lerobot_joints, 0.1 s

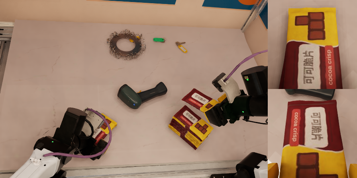R joints 31 45 53 -60 -3 -6, 179 -186 213, 48 37 -79, 62 -78 2, 66. L joints -27 39 8 -16 10 9, 180 181 41, 51 -46 -73, -65 -76 1, 92. Camera -239 205 887, 58 -18 -80, -10 -98 14
{"right_j1.pos": 31.5, "right_j2.pos": 44.7, "right_j3.pos": 52.8, "right_j4.pos": -60.1, "right_j5.pos": -3.4, "right_j6.pos": -6.5, "right_grip.pos": 71, "left_j1.pos": -27.4, "left_j2.pos": 39.1, "left_j3.pos": 8.1, "left_j4.pos": -16.2, "left_j5.pos": 9.5, "left_j6.pos": 9.3, "left_grip.pos": 99}

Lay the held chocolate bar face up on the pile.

{"right_j1.pos": 27.6, "right_j2.pos": 38.0, "right_j3.pos": 40.4, "right_j4.pos": -53.1, "right_j5.pos": -9.3, "right_j6.pos": -11.1, "right_grip.pos": 27, "left_j1.pos": -27.8, "left_j2.pos": 40.8, "left_j3.pos": 7.4, "left_j4.pos": -12.7, "left_j5.pos": 9.2, "left_j6.pos": 9.0, "left_grip.pos": 100}
